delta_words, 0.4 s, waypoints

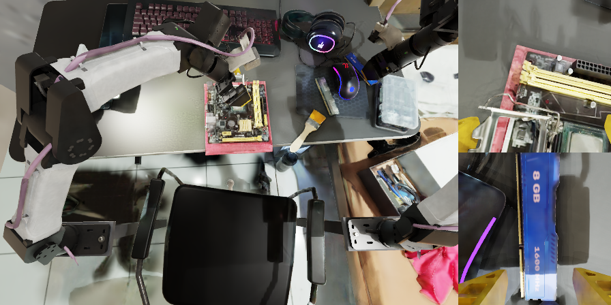R 440 516 415, -12 96 23, 86 -1 51, 50. L 38 509 356, 65 75 8, 27 -13 -95, 94. Camera 552, 0 96 28, 100 0 0

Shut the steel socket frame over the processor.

R down 24 near 2 tipnear 1 cw 1 close 1 L left 1 up 27 near 16 ccw 1
